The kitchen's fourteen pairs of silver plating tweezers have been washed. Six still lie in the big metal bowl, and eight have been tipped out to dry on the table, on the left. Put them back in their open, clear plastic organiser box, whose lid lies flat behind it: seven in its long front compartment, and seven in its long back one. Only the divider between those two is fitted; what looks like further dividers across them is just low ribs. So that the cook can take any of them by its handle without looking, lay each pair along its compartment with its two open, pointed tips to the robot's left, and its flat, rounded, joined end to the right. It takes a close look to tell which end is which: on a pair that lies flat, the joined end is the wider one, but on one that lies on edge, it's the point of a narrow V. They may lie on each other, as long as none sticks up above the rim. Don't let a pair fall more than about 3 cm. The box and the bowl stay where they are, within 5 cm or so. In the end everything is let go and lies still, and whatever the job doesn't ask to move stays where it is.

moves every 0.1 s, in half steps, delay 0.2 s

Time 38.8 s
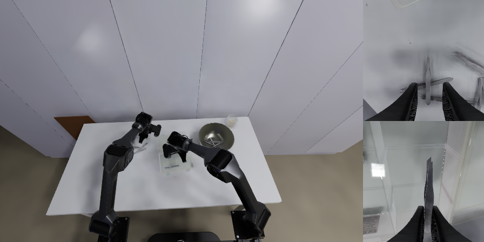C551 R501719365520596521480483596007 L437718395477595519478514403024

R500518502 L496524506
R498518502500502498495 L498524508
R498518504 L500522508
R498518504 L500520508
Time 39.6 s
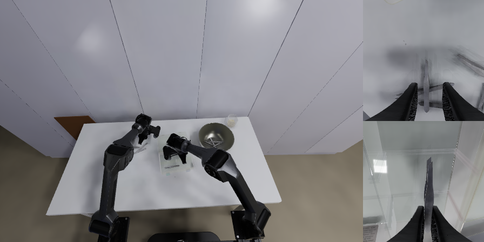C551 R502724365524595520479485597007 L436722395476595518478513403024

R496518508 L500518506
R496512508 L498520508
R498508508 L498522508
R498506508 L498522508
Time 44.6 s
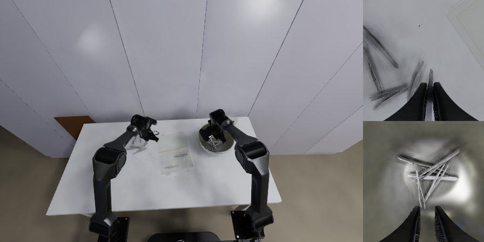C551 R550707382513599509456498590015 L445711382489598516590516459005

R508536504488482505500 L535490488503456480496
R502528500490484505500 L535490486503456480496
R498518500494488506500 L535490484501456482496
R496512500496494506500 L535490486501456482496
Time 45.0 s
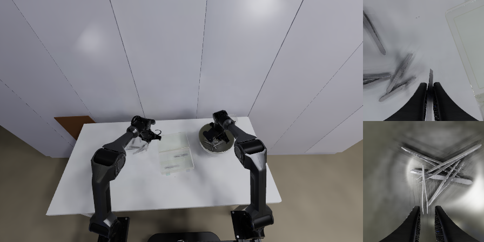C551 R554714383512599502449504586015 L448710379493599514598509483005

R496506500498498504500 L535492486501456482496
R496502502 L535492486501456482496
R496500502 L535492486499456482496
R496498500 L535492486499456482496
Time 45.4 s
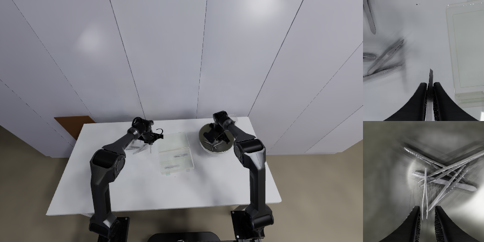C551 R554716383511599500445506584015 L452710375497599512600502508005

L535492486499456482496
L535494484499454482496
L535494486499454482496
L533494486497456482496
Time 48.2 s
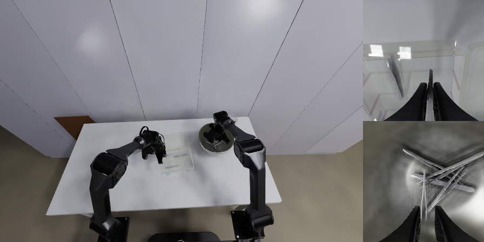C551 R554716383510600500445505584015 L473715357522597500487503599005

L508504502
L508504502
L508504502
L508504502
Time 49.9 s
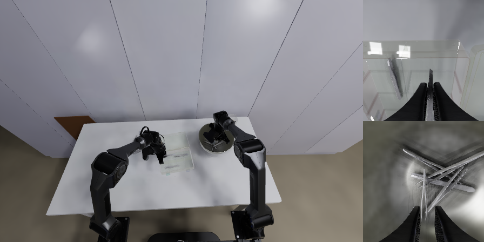C551 R554716383510600500445505584015 L474716357523597500484504599005

L502498504
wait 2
R500506500496500500505 L500504502
R500510500494500500505 L500510502
R502516500492502498500 L500514504
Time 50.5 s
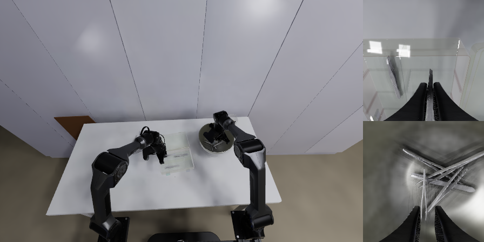C551 R554716383510600500445505584015 L474716357523597500484504599005

R502520496492502498500 L500514502
R502524492490500497500 L498514500
R504526492492500498500 L498514498
R504526492492500498500 L498516498498500500496
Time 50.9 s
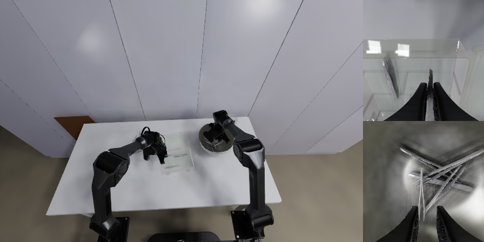C551 R554717384510599499446506584018 L475718358523597500483504598005

R504528492492500498500 L496520496
R504528494492500498500 L496522494
R504526494492500498500 L496520496
R504524496494500498500 L494520496
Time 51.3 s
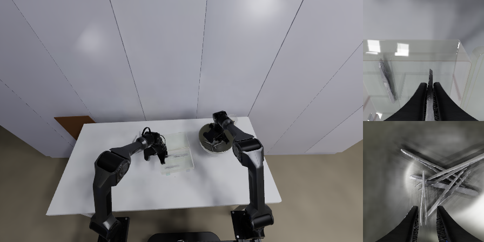C551 R554719383511599497446509584018 L475720358524597500482504598005

R504522494494500498500 L494520494
R504522494494500498500 L494518494
R504522496494500498500 L494520494
R504524496494500498500 L494522494
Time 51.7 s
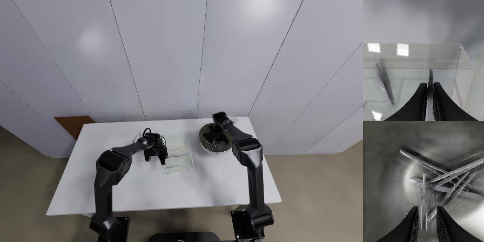C551 R554721383511599495446510584018 L475722359524597500482504598005

R504522496494500498500 L494520494
R504522494494500498500 L494514494
R504522494 L494508494
R504524494 L494506494
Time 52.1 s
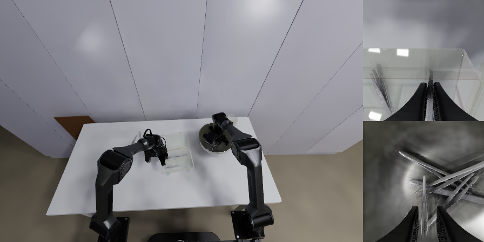C551 R555723383511599494446511583018 L475725359524597500482504598005

R504526494 L494506494
R504528496 L494504494
R504530494 L496502498
R504530494
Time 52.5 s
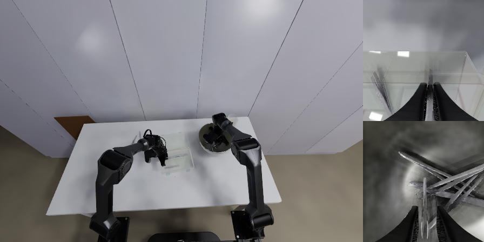C551 R555725383512599493446512583018 L475725358524597500483504598005

R504530494
R504526494
R504522494
R504518494
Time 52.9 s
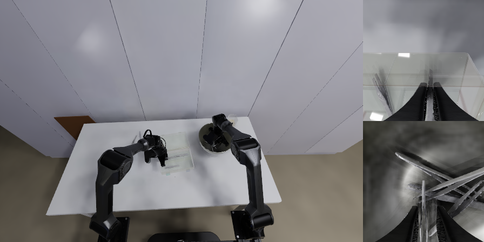C551 R555727383511599493446512583018 L475726358524597500483505598005

R502518494
R502518492
R502518494
R502518494
R502516494
R502516494
R502516494
R502516494
R502516494
R502514494
R502514494
R502514494496500498482 L500500500502498500514
R502514494496500498482 L500500500502498500508
R502512492496500498495
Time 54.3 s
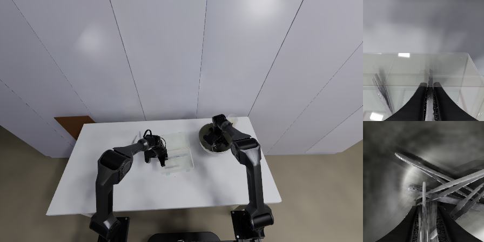C551 R555727383511599493446512583012 L475726358524597500483505598007

R503512490496500498495
R503512490496500498495
R503512490
R503512490
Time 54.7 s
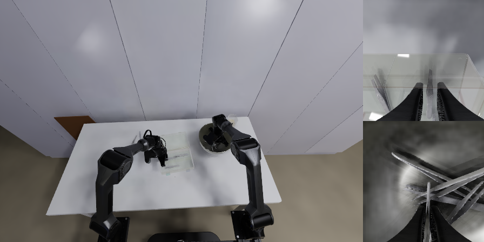C551 R555727383511599494446511584006 L475726358524597500483504598013

R505512490
R502512492
R502512492
R502512492
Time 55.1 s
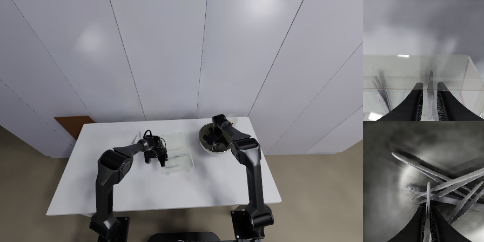C551 R555727383511599494446511584006 L475726358524597500482504598013

R502512492
R504512492
R502512492
R502512492
R500500498498500500495 L500488502
R498486504500500502495 L502474504
R500472502502500502495 L502452502
R500458502504500502495 L502434504498504500500
R500452502508514502495 L498442502502512502500
R500450502510526505495 L496458502504518502500
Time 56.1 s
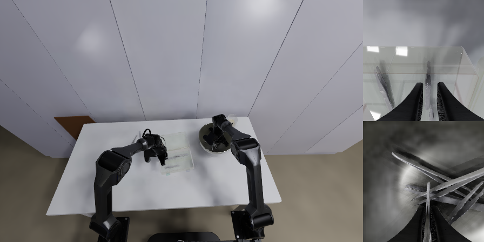C551 R555727383511599494446511583006 L475721358524597501482503598013

R498448500512540505495 L488472505506524502500
R498448500512548507495 L481476511508528504500
R494444502514552507495 L477478515510528505500
R492444502516552509495 L473480517510528505500
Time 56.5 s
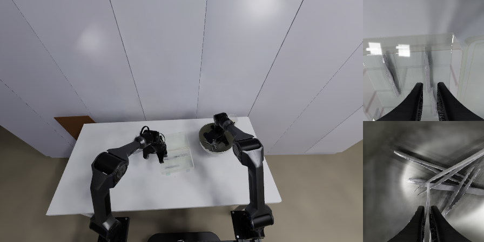C551 R555722383510599496457507590006 L474715359524597501490501600013

R490444499516552509495 L473484517508528504500
R488446501516552509495 L473486517508528504500
R486446501515552511495 L473486517508528506500
R484446501515550511495 L471486518508528506500
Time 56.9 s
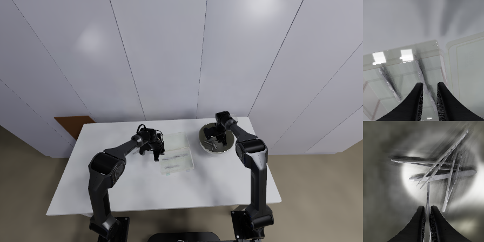C551 R555715382507600499484502599006 L470713361522597503504496600013

R480446499513548513495 L471488518506528506500
R478448497513548513495 L471488518506528506500
R474450495513548513495 L471490516506528506500
R472450495513548513495 L471492516506528506500
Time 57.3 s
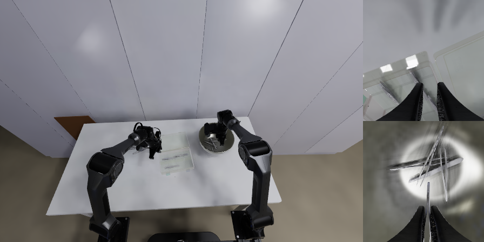C551 R553710381504600503512496599006 L466711364520598504518492598013

R466452492511546513495 L471494516506528506500
R464454492511544515495 L471494516506528506500
R462458490511544515495 L471496516504526506500
R463460488509544515495 L471498518504526508500
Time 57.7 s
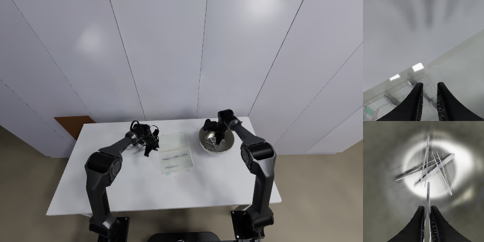C551 R551705379501600507537493593006 L461710366518598505532489594013

R461462488509542515495 L469500518504528508500
R461464486507542514495 L469502516504528508500
R459466486507542514495 L469504516502528508500
R459468486505542514495 L471504516502528508500
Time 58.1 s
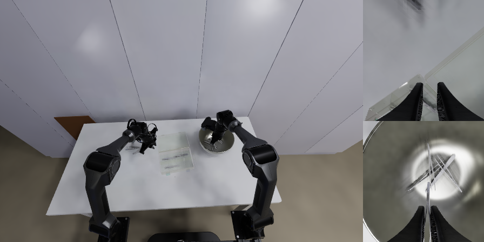C551 R546701377498600509559494581006 L456709369516599506545487589013

R459472486505542514495 L471504516502528506500
R459474486505542514495 L469504516502528506500
R459476486503542514495 L469504516502528508500
R457476486503540516495 L469504516502528508500
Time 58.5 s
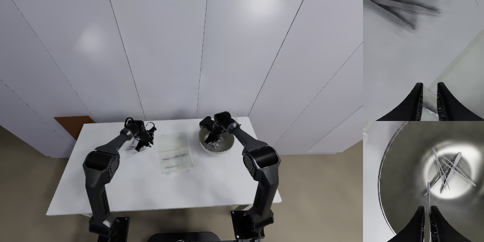C551 R541700373496599510576497565006 L451709372514599506557487581013

R457478484501540516495 L471504516502528508500
R457478484501540514495 L469506516502528508500
R459482484501540514495 L469506516502528508500
R459482484499540514495 L469506516502528508500
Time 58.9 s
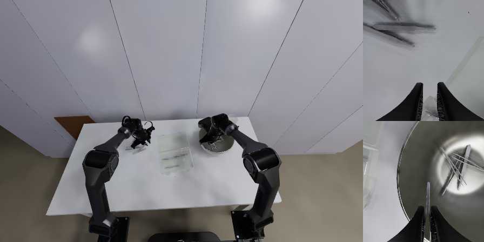C551 R536699370493599510589502546006 L447709374511599507568487572013

R459484486499542514495 L469506516502528506500
R457484486499542514495 L469506516502528506500
R459486484499540512495 L469506516500528508500
R459486484497540512495 L471506516500528508500
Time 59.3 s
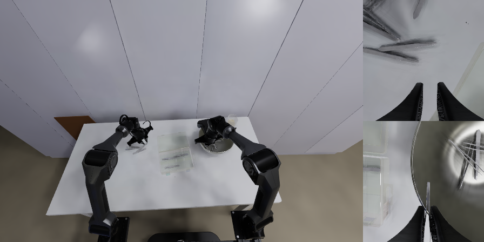C551 R531700367490599509597507525006 L442709377509599507578488561013

R459488484497540512495 L471506516500528508500
R459488484497542512495 L471506516500528508500
R459492484495542512495 L469508516500528508500
R459492484495540512495 L469508516500528506500
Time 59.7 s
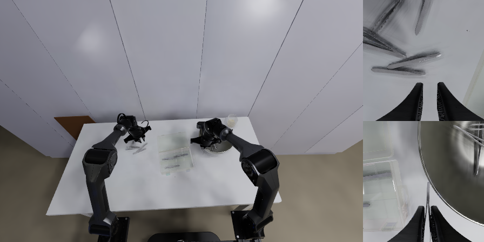C551 R526701363489599507599511503006 L437709380506600508587491549013

R459494484495540510495 L469508516500528506500
R461498484495540510495 L469508516500528508500
R461500484494542508495 L471508516500528508500
R461504484492542508495 L471510516500528508500
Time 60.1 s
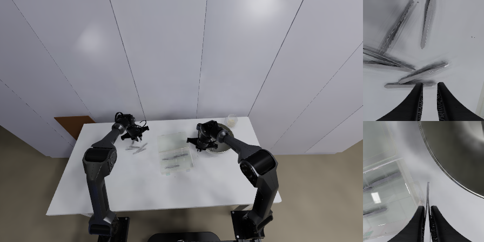C551 R521701360487599506597514480006 L432710382504600508593493536013

R461506482492542508495 L469510514500528506500
R461506482492540508495 L469510514500528506500
R461508484492540508495 L469512516500528508500
R461510482490540505495 L471512516500530508500
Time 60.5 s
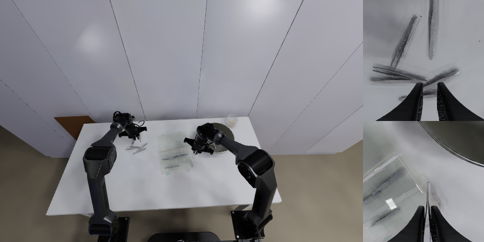C551 R516703357486599504589514457006 L428711385502600508597496522013

R461510482490542505495 L471514516498530508500
R463510482490542505495 L471514514498530506500
R463510484490542505495 L471516514498528506500
R463512484490542505495 L471518512498528506500
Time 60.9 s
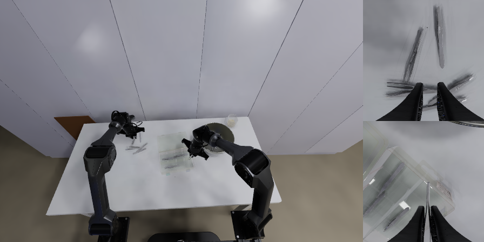C551 R512706354486599501577512438006 L423713388500600509600499507013

R463512484490542503495 L475520511496530508500
R463512486490542503495 L481520509496532508500
R465512488490542501495 L488518505494528506500
R466510492492538504495 L492514504496522504500
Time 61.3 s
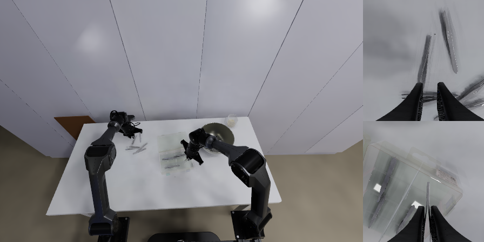C551 R508710351486599498561507421006 L419715390498600509600502492013

R468504496496530504495 L494510502496516502500
R472502498496528504495 L494508502496512502500
R474502499496530504495 L496508502498508502500
R476502499496532502495 L496508500498506502500
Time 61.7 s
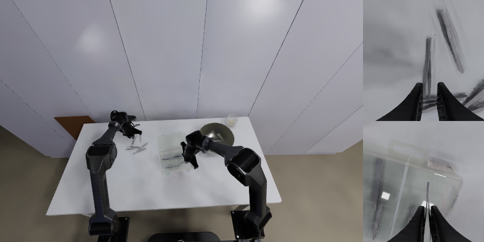C551 R505714348487599495544502410006 L418717390498600507598504481013

R478500501496532502495 L498506500
R480500501496530502495 L498506498
R482496503498524504495 L498506498
R482494503498518504495 L498506498
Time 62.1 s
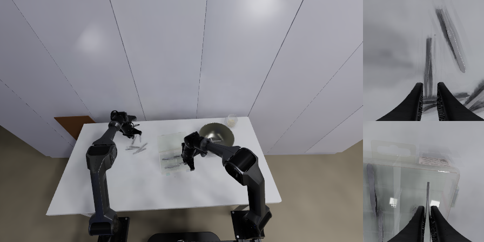C551 R504716347487599494528498404006 L418717391497600507598504479013

R484492505500510504495 L498508498
R486490505502504504495 L498506498
R486490503 L498506498
R486490503 L498506498
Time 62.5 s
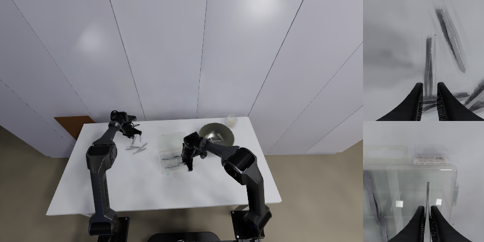C551 R504717347487599494520496402006 L418717391497600507598504479013

R486488503 L498506498
R488488503 L498506498
R488488503 L498506498
R488490503 L498506498
R488490503 L498506500
R488490503 L498506500
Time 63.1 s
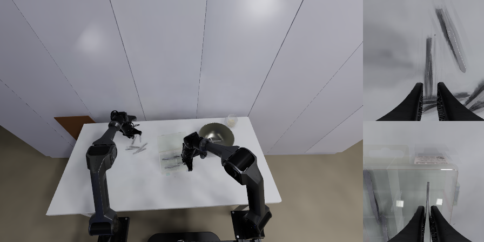C551 R503717347487599494520497402006 L418717391497600507598504478013

R488488503 L498506500
R488488503
R488490501
R488490501
R490490501
R490490503
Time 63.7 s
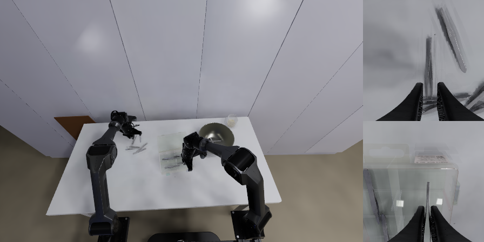C551 R503717347487599494520497402006 L418718390497600507597504478013

R490490503
R490490503
R490490503
R490490503
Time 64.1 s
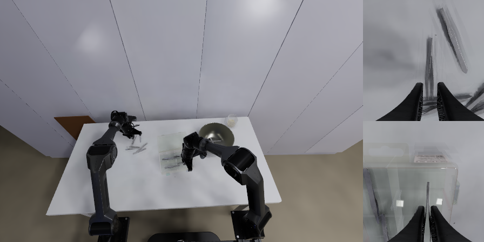C551 R503717347487599494520497402006 L417718391497600507597504477013

R492492502
R496494502
R498496502
R498496502
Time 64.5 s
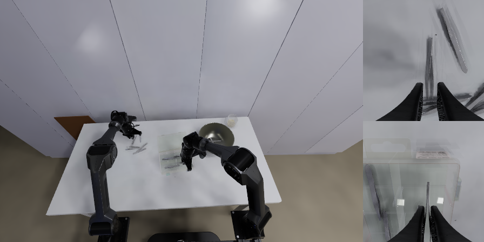C551 R502716348486599494519497402006 L417718391497600506597504477013

R498496500
R498502502 L502504502498500500513
R498508502 L502510502496500500513
R498514502 L502514504494500500506
R498516502 L502512502
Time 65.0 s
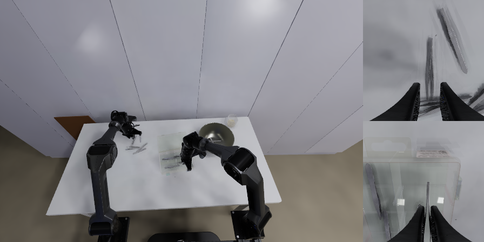C551 R502716348485599495519497402006 L417718391497600506597504477022

R500518500498502498495 L502512502
R500520498 L504514500498500500500
R500520498 L504514502498498500500
R498520498 L504514502
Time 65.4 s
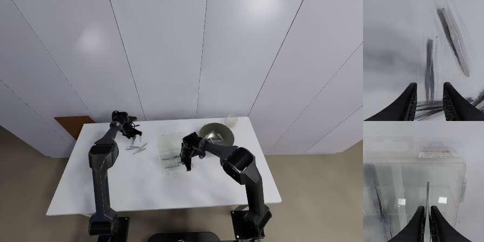C551 R501718348485599495519498402006 L417721391497600503597504477025

R500520498 L504512502498500500500
R500520496 L504512502
R502522494 L502512502
R504524494 L502512500498500500500
